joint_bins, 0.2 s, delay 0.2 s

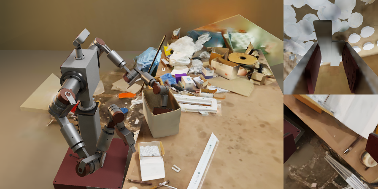R joints 140 -55 -97 -117 56 138 -9, 399 -423 176, 29 1 -96, 63 -76 18, 84. L joints -143 -110 148 -40 -55 68 -130, 583 -69 25, -4 -46 -88, 99 -10 1, 24. Camera 584 -1497 1311, -9 82 -56, 99 10 0

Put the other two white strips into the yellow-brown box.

128 128 128 128 128 128 128 255 127 128 128 128 127 128 128 0
